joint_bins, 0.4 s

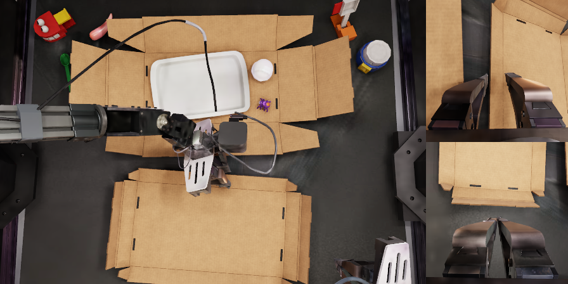R joints 48 -12 37 -29 61 61, -149 -208 143, 20 39 -90, 98 -4 20, 0. L joints 12 25 23 -69 30 63, -2 -23 26, -41 -53 -74, -89 6 45, 23. Camera -10 5 717, 12 0 -99, 0 -100 0

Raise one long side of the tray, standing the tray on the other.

128 128 128 128 128 128 0 128 128 127 129 128 127 82
